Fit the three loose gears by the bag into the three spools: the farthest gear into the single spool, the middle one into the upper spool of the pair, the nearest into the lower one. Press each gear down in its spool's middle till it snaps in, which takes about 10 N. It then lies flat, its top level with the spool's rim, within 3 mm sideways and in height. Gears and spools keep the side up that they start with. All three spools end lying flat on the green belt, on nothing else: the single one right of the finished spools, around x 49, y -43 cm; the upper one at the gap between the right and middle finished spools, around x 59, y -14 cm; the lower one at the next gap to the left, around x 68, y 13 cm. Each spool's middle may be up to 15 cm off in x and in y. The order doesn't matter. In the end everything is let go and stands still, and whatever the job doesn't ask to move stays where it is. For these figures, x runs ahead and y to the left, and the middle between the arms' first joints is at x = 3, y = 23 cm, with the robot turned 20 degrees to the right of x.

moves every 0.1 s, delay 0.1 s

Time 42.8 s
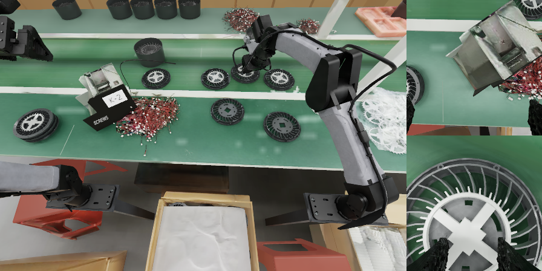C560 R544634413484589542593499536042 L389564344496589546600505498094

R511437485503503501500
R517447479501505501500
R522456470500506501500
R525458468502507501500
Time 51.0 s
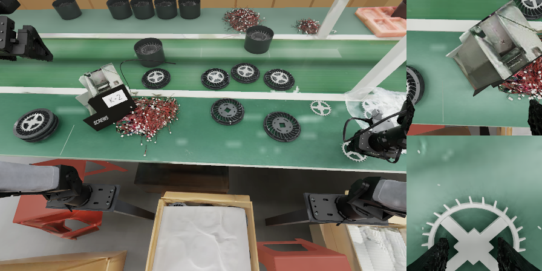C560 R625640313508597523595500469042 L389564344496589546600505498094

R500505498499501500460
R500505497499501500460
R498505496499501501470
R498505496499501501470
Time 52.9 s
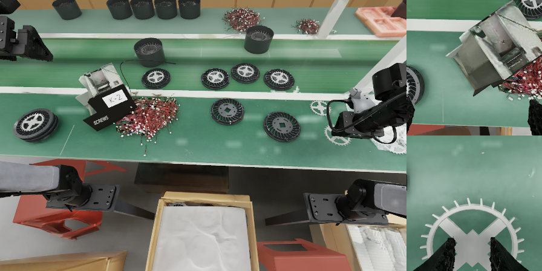C560 R602625321500597524600502492031 L389564344496589546600505498094

R470491518501498498490
R470490520502497498490
R469490522503497497490
R468490525504496498490
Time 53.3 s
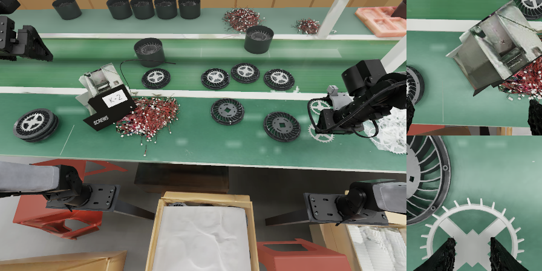C560 R589625325498598520600502503031 L389564344496589546600505498094

R467489527505496498490
R467489527505495498490
R466489527505495498490
R466490527505494499490
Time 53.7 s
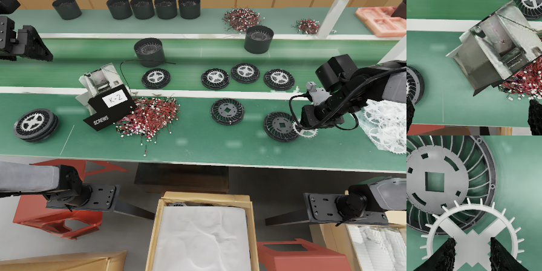C560 R577625330496598519599501514031 L389564344496589546600505498094

R465490527505494499490
R465490527505494499490
R463490527505493499490
R463490526505493499490
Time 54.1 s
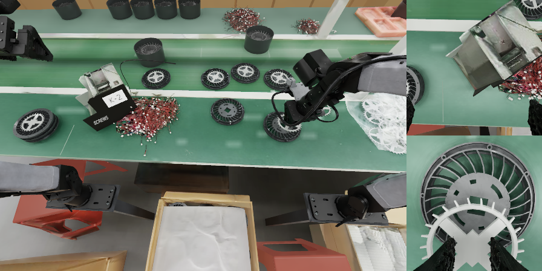C560 R565625335494598519597501525031 L389564344496589546600505498094

R463491526505493499490
R463491525505493499490
R462492525504492499490
R462492525504492499490
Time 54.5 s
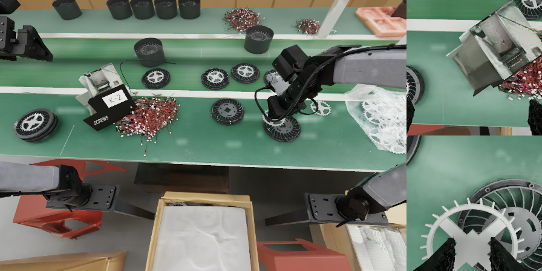C560 R552625341491598519594501535031 L389564344496589546600505498094

R462492524504491499490
R463493521503490499490
R463493519502490498490
R462494518501490498490
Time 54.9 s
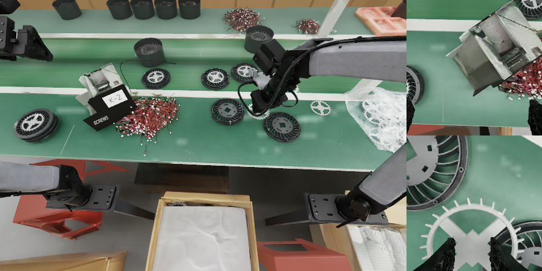C560 R539625349488597522590501544031 L389564344496589546600505498094

R463496516500490498490
R464497514500491497490
R478498508499494497490
R480499506499494497490
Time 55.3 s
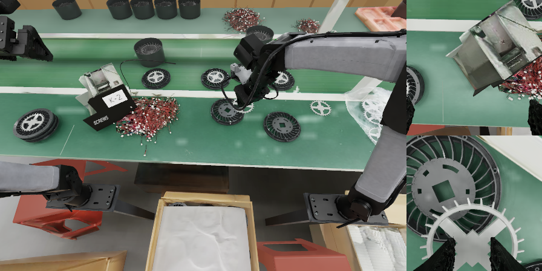C560 R527625355486597522585501552031 L389564344496589546600505498094

R483499505499495497490
R480500507499495498490
R484500504500495498490
R488502502499496498490
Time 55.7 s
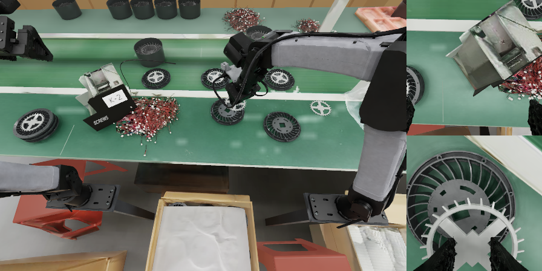C560 R522625357485597521583500556031 L389564344496589546600505498094

R490504501499497498490
R490505503499497498490
R490505502499498498490
R490504502
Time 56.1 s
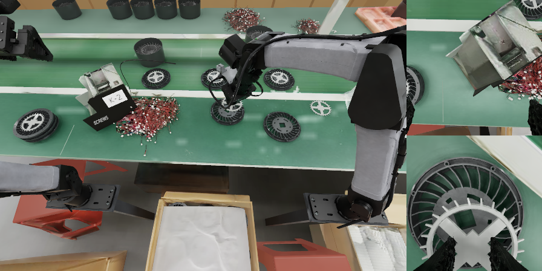C560 R520628358486597520582500558031 L389564344496589546600505498094

R491503501500498499490
R491503501
R493502501
R493501502
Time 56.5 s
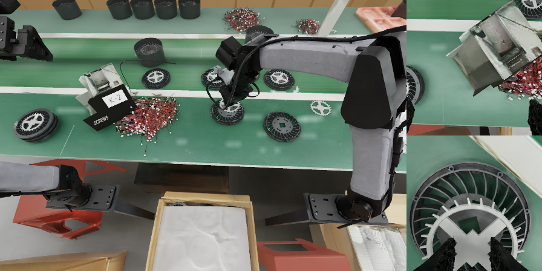C560 R518629358486597519581500559031 L389564344496589546600505498094

R494499502
R495497502
R496497501
R496497501
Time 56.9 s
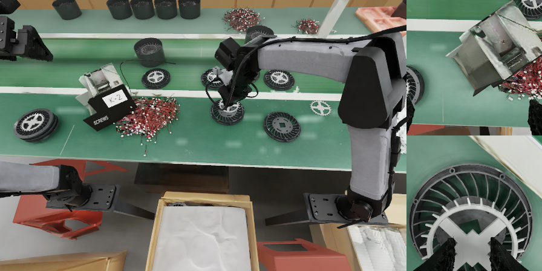C560 R517630358486597520581500559031 L389564344496589546600505498094

R497498500
hold
R501501499
R502501499
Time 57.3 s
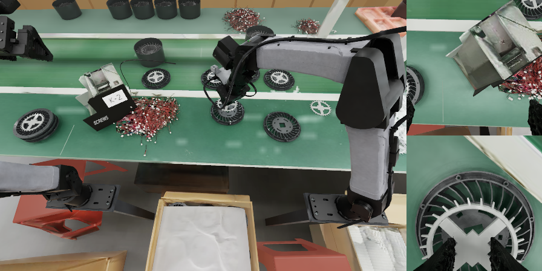C560 R516629359485597520580500559031 L389564344496589546600505498094

hold
hold
hold
hold
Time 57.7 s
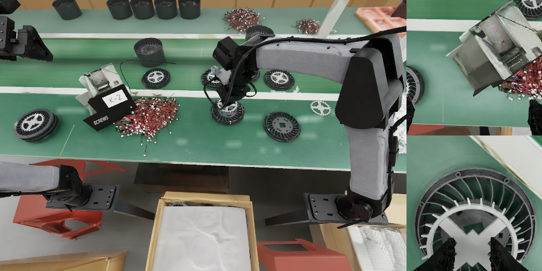C560 R516629358486597519580500559031 L389564344496589546600505498094

R501511500
R502523499
R503523498
R503519498
R500510501
R499506502
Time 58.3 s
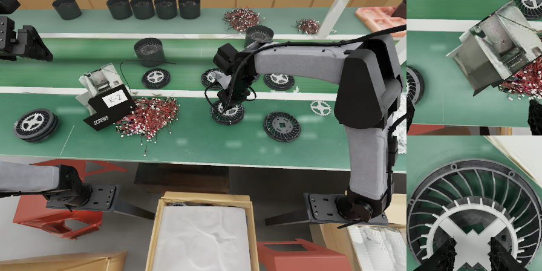C560 R517633358487597518580500559031 L389564344496589546600505498094

R500506500
R501506500
R501509499
R500509500
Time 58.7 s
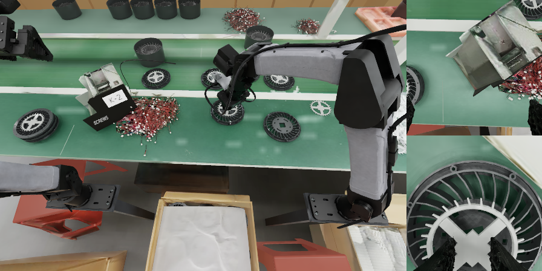C560 R517635358487597519580500559031 L389564344496589546600505498094

R502512498499499499490
R505515494497499497490
R508520491494499495490
R510524488493500494490
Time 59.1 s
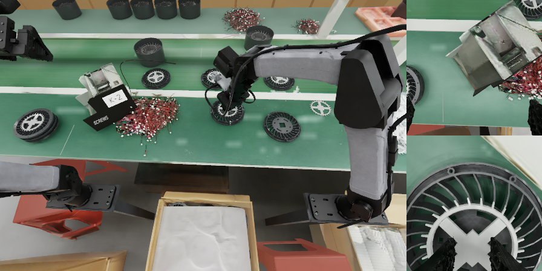C560 R517636358486597520580499560031 L389564344496589546600505498094

R512527487492500493490
R513529485491500493490
R514531484490500492490
R515531483490500492490
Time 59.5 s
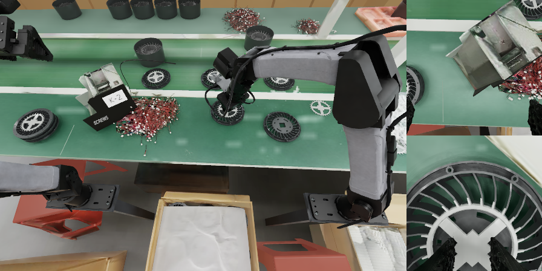C560 R517637358487597519580499560031 L389564344496589546600505498094

R515533482490500491490
R516535481489500491490
R518537480488500490490
R518537480488500490490
R518537480488500490490
R518537480488500490490
R518537480488500490490
R518537480488500490490
R518537480488500490490
R518537480488500490490
R518537480488500490490
R518537480488500490490
R513527485491500493490 L513505498500502500460
R508517490494500495490 L526510496501504500460
R505510494496500497490 L537514493501505499468
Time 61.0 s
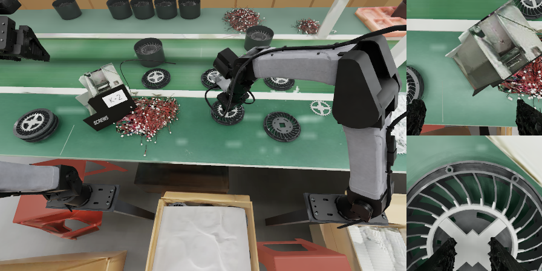C560 R517637358487597519580499560031 L392566344498590544600505494055

R501502497499500499490 L538512492503504499488
R500500498499500499514 L536508495505502500494
R501498498499500499512 L534509497506502500500
R501492497499500499511 L534510498506502499500
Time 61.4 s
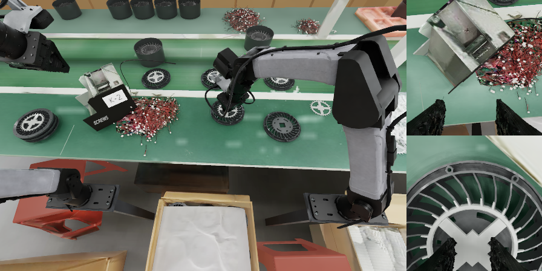C560 R517637358488597520580498560037 L405570340504590544599503485043

R498487495 L533511499505501499500
R498476495 L535510500506502499500
R497465496 L536510501506502499500
R501457498 L535510502506502498500
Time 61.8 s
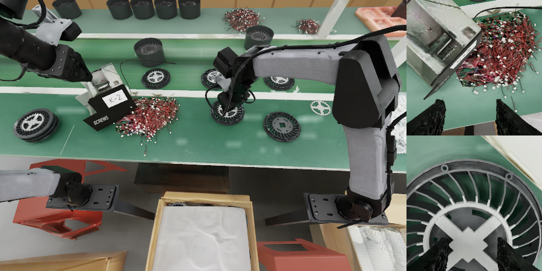C560 R517634358489597520580497560042 L420576338508590543597503475043

R507454497 L535509503507502498500
R520457495 L535509505507502498500
R529456496500500502500 L537510506506503498500
R538457499502500504500 L537511509506503497500
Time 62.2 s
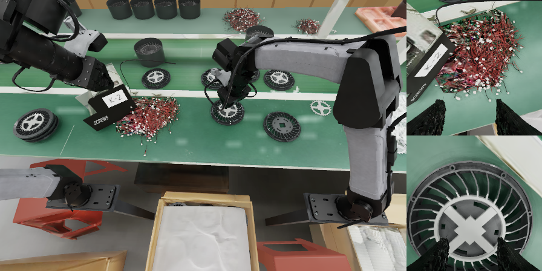C560 R519628358489598518579497561042 L432580336513588545594503467043

R545463500502500504500 L539514511505504498500
R546474500502499504500 L540518513504504499500
R543482500502498503500 L541518514504505499500
R539487500503498504500 L541517515505505498500
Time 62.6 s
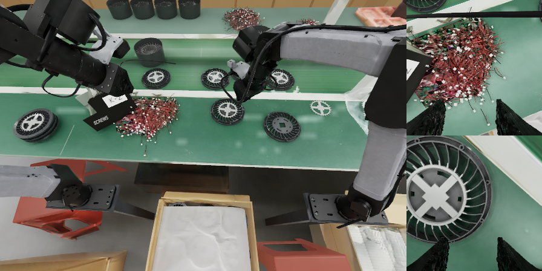C560 R534624357490598517580498560042 L444584337518587545591502459043

R537485503505498505500 L541516515505505498500
R536484505506498506500 L542516516505506498500
R536483507507498507500 L543517517505506498500
R536484507507497507500 L543517518505507498500
